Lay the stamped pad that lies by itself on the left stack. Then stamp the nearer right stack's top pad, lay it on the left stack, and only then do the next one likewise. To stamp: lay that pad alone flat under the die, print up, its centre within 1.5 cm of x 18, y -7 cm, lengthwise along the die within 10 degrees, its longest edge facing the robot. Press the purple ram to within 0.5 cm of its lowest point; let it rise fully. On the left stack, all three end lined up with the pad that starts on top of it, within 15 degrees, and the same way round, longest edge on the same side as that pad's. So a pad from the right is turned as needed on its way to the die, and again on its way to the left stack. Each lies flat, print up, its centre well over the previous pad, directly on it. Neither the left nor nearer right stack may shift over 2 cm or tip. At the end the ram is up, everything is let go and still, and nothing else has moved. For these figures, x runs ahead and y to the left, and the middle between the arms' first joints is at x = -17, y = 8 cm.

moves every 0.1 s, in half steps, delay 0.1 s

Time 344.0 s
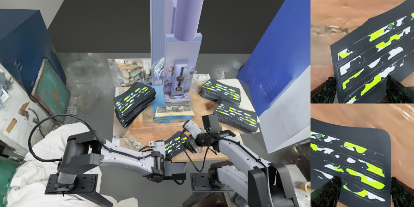C554 R539709342453583529565510575059 L508710320507583556599486508058

R484516428477482506500 L505506467496490493500
R485516430477482506500 L508508469495490491500
R485516430477482508500 L510508468495492491500
R486514435477484506500 L510502476498494492500
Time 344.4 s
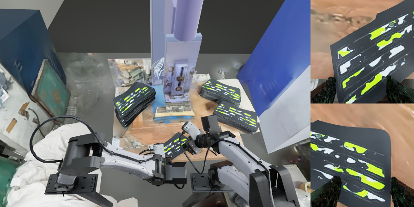C554 R538709340452583528562510578059 L508711316506584554598486512058

R489516437477486506500 L511496487500494492500
R491516438477488506500 L512492490500496494500
R492516440477488506500 L510492491500498494500
R489516439477488506500 L510492491
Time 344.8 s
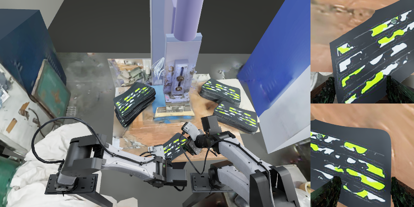C554 R538709340452583527561510578059 L508711316506584554598485514058

R490516441477488506500 L510492491500500494500
R490516441477488506500 L510492491
R489516439477488506500 L510492491
R490514441477488506500 L510492491
R490516441477488506500 L510492491
R490516441477488506500 L510492491
R490516441477488506500 L509492493
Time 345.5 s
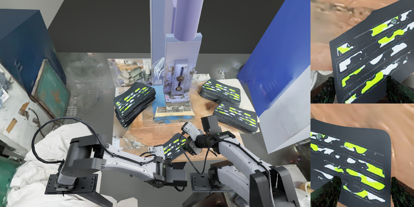C554 R538709340451583527561510579059 L509712315506584554598484514058

R492514440477490506500 L508492498
R492514442478490504500 L505492503
R492516442478490504500 L504492505
R492516442478490504500 L504492505
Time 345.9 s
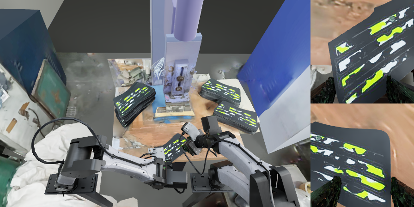C554 R538709339451583527560510579059 L509712314507584553598484514058

R492516442478490504500 L502492506
R492516442478490504500 L502492506
R493516444476490504500 L502492506
R493516444476490504500 L502492506
R493516444478490504500 L502492506
R493512444479490506500 L502492506
R493514444479490506500 L502492506
R493516444476490504500 L502492506
R493516444476490504500 L502492506
R498512457478490504500 L496492499
R505508472479490506500 L491492490
R509500481479490506500 L486484487
R512492490481492505500 L481474484
R515482494487492499500 L476448488504500501500
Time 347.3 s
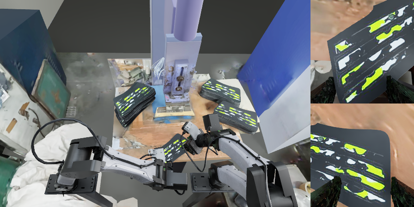C554 R538709340447582521558517580059 L510711312509584553597481514058

R518468499493494496500 L471424492505500505500
R523448500496500495500 L463430494513512517500
R522426506498504494500 L462442496520524528500
R529418515504518493500 L455462496525532537500
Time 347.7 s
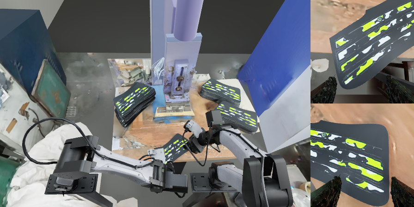C554 R540706339448584515559522578059 L510704310512584554597479512058

R536422517504530491500 L454470498529538544500
R549436513501542489492 L456468500531542543500
R558442515497550488492 L458468499533544545500
R566442521497554488492 L458468499533544545500
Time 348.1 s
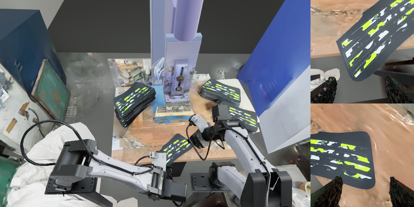C554 R546696342455586525572518567052 L508701306511579561599493491058

R569440522499554488500 L458470499534544547500
R569440522501554487494 L457472502536544546500
R566438521502552485500 L455474502536544548500
R564436522502554485494 L453476503536544548494
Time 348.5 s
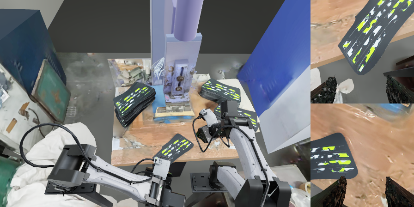C554 R555691345466589531586516548047 L507698304513573567596507474058

R566434521502554485495 L451480503537542550494
R566434521504556486494 L452480505537542550500
R568434521503556487500 L454480505539544549500
R567436519502558485494 L454482507539544549500
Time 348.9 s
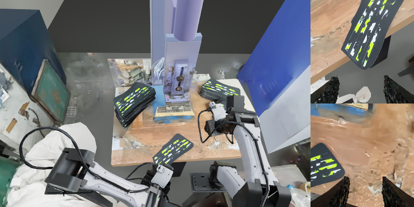C554 R563684348480591537596511525040 L505697301516567573587525458053

R568436521502558485495 L456480506539544549500
R569436518502558485493 L463476508538544546500
R571436518502558485500 L467474507537544544500
R555448512503544487500 L471474508537544542495
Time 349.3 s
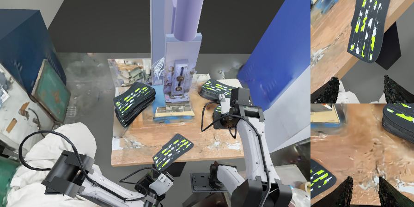C554 R572676352497592538600505496031 L501697299520559578568549446053

R537462504504528491500 L479476506536544540495
R522472498504516493500 L481478507536544540500
R516474500506510492500 L484480509535544538500
R515472502507508494500 L486482510535544538500
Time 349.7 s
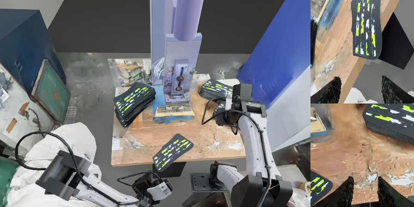C554 R575675352503593537599503487031 L500696298526554580550563441048

R514472504509506493500 L490484509535544538500
R514472504509506493500 L494490510535544536500
R514472504509504493500 L496496509535544536500
R512472505509504493500 L496502509535544536500
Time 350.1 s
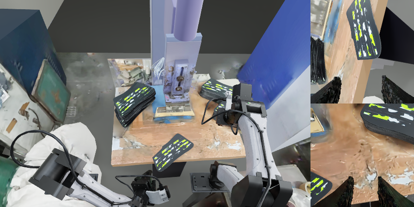C554 R576675352503593537599502485031 L499696299534549580526577442048

R512472505509504493500 L500506508534544534500
R512472505509504493500 L502512508534544532500
R512472505509504493500 L504516507534544532500
R512472505509504493500 L508520508531544531500
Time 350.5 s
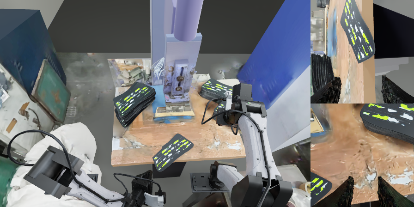C554 R576675352504593537599502485031 L498701300544546578496587451048

R509474504507504496500 L511518509530540527500
R507480502505502496500 L510508507524532518500
R504488499 L510504507515520510500
R503492497 L509506510510512506500
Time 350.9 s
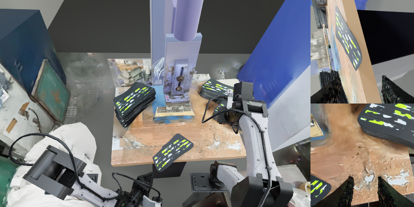C554 R577673352506592538599500484031 L500705300552543574478590463048

R502492499 L503512512508508506500
R502492499 L494522514508506508500
R502492501 L489530513507504510500
R502492499 L487536514507504510500
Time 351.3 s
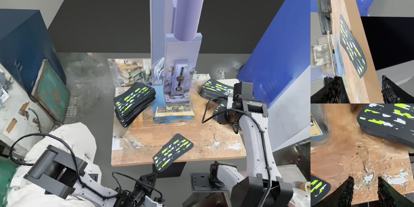C554 R577673352506592538599500484031 L502704300555541573479591465048

R502492499 L485534514505504511500
R502492499 L483528515505502511500
R502492501 L485524513505502509500
R502492501 L484522511503502510500
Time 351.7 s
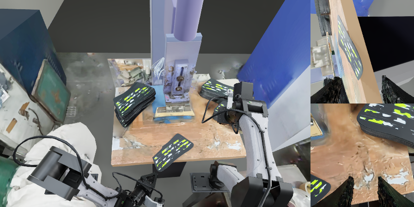C554 R577673352506592538599500484031 L503706300556540573478592467048

R502492501 L482522511503502510500
R502494499 L480522512503500510500
R502494499 L480524512503500512500
R502496499 L480522512503500510500
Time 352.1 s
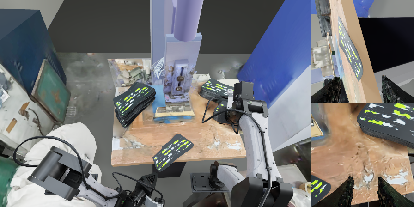C554 R577672352506592538599500484031 L503706300556540573478592467048

R502496499 L480522512503500510500
L480522512503500510500
L480522512503500510500
L480522512503500510500
L484520511503500510500
L490514507502502508500
L497506503
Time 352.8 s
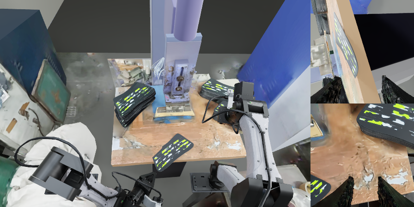C554 R577672352507592539599500483031 L501708301554541573475591468048

L498504501
hold
hold
L509506510500498500500
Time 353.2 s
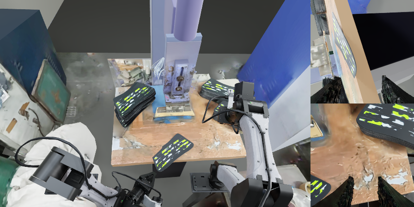C554 R577672352507592539599500483031 L501708301554541573474591468048

L520510519
L528510527
L534502526499498498500
L541494522
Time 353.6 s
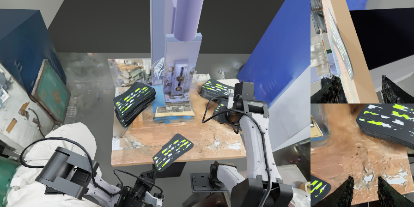C554 R577672352507592539599500483031 L502711306551542575473591468048

L545490521
L548488522498504494494
L548486522498504494494
L545486519498504494500
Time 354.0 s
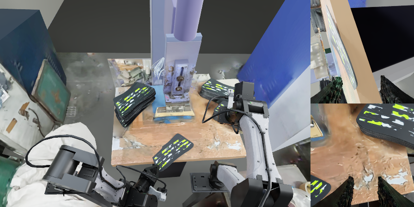C554 R577672352507592539599500483031 L505712312550542575472590468043

L543486513498504494500
L533486499498506494485
L524486489498506494485
L519478486498504494483
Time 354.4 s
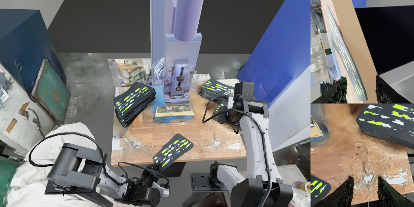C554 R577672352507592539599500483031 L508712314551543575472590468028

L515472487498502494490
L516454491498502492490
L517438493498502492494
L519424495497502490493
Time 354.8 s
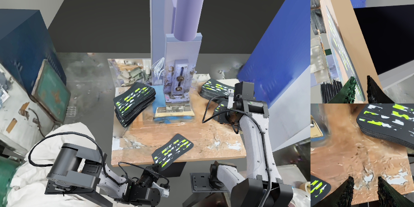C554 R577672352507592539599500483031 L507710314550543575471590468013

L522422496498502492500
L522430498498502494500
L519436501
L515436502499502498492
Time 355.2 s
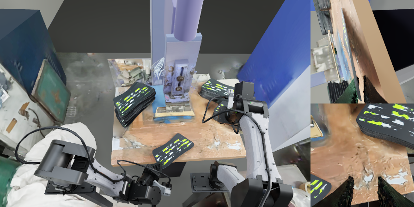C554 R577672352507592539599500483031 L509703314552542575473591468008

L516428504499502496492
L513418501
L503430497498506507500
L498424494498504509500
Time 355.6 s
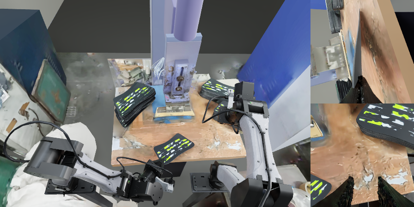C554 R577672352507592539599500483031 L511693315552539576477592468001

L497410497
L475402509498500501500
L451400518498498499500
L433412529498496499500
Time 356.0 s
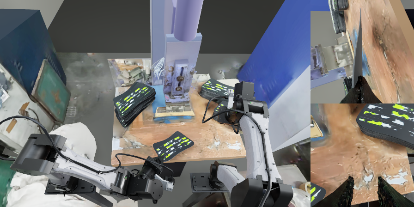C554 R577672352507592539599500483031 L508681316552541575474591468001

L424426534
L418446533499496504500
L436470522500498508500
L438472523500500508500
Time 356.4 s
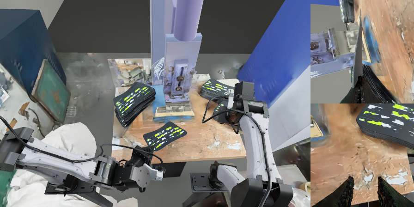C554 R577672352507592539599500483031 L499671321551540576478592466001

L433470529500500506500
L421462537
L437462528
L440466529501502504500
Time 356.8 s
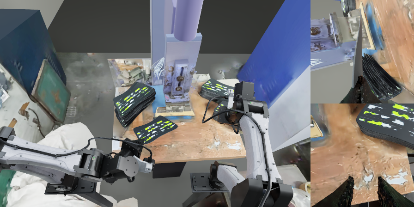C554 R577672352507592539599500483031 L489666326548541577478591465001

L438472532500502506500
L432470538
L436464545499502504500
L442466551499502504500
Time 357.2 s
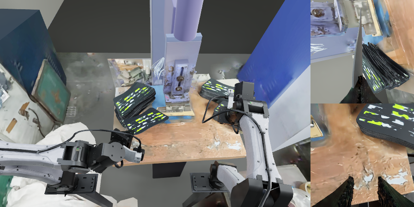C554 R577672352507592539599500483031 L478660335546541579480591465001

L456476543499504504500
L465474545499508504500
L472472547501510502500
L470464558499510498500
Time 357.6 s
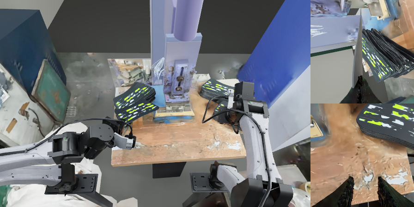C554 R577672352507592539599500483031 L470658344540543581478590463001

L487460535503512495500
L496448538506514490500
L503436547506514486500
L494426568508510483500
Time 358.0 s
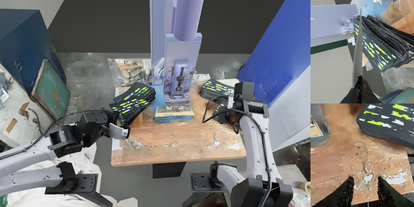C554 R577672352507592539599500483031 L464660353536548580474587459001

L508428550510512485500
L516432550512514484500
L517434553513514486500
L513434554513510486500
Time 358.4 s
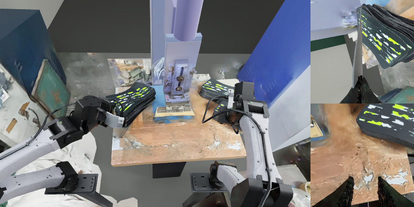C554 R577672352507592539599500483031 L460658363535550579475587457001

L518442551515510486500
L528450542517512485500
L528452534517510485500
L528456525517508485500
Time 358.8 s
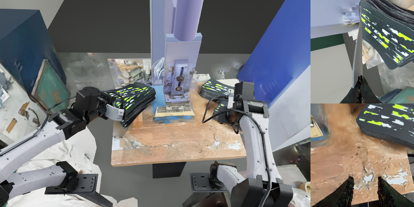C554 R577672352507592539599500483031 L459659371535550579476586456001

L530458519517508485500
L527468515515508487500
L525476514513508488500
L524482510511508489500
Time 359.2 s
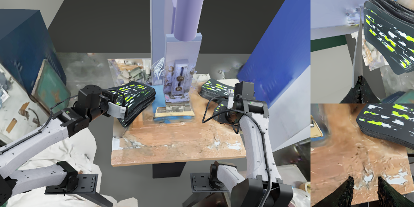C554 R577672352507592539599500483031 L461659374537547580477588458001

L521486509510506491500
L519488509510506491500
L519486507510506491500
L518482505510506491500
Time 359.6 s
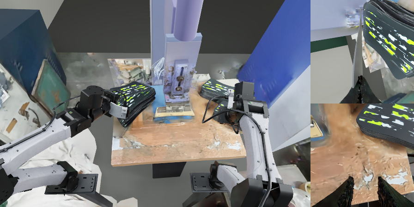C554 R577672352507592539599500483031 L462662375537547580477588459001

L516476504510506491500
L515472502510506491500
L515474502508506492500
L515476500508506492500
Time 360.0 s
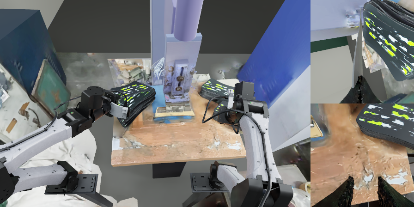C554 R577672352507592539599500483031 L462662375538546580478589459001

L515476500508506492500
L515476500508506492500
L513476501508506492500
L513476501509506493500
L512478499507504494500
L510480499505504495500
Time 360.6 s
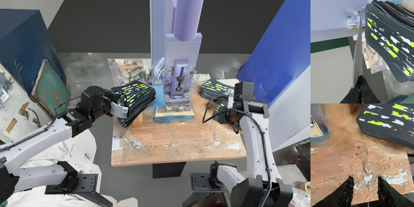C554 R577672352507592539599500483031 L463661375539545580478589460001

L510482499505504495500
L508482500505504495500
L508480500505504495500
L510482499505504495500
L510482499505504495500
L510482499505504495500
L508480500505504495500
L508480500505504495500
L508482500505504495500
L508482500505502496500
L506482500505502496500
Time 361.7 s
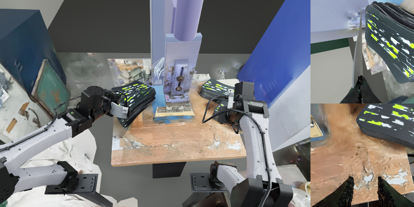C554 R577672352507592539599500483031 L463661375539545580478589460001

L506482500505502496500
L502482501505500496500
L504482501505502496500
L504494507505502496500
L501506512505504496500
L503520512505506496500
L501530510503506497500
L502528506505508496514
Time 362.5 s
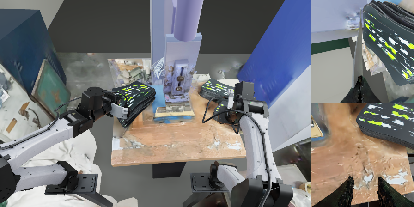C554 R577672352507592539599500483031 L463666376540546579478589460001

L503524503507508494505
L501528496507506494500
L499532490507504496500
L500536485503504497507
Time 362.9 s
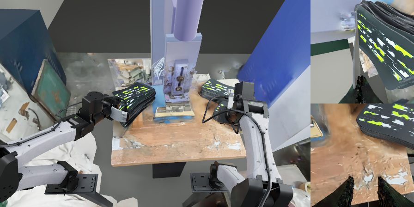C554 R577672352507592539599500483031 L462671376542544580479590462003

L497544482500504500507
L500544485493504504510
L504534493489504505507
L508520498484504509510
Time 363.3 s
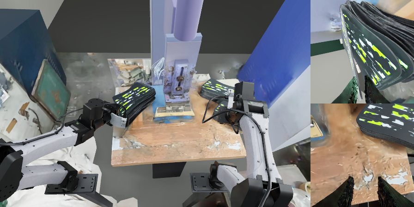C554 R577672352507592539599500483031 L461679374541547578477588459013

L506514498476504511506
L502502493482502509500
L498492486488502503500
L490496470492502502500
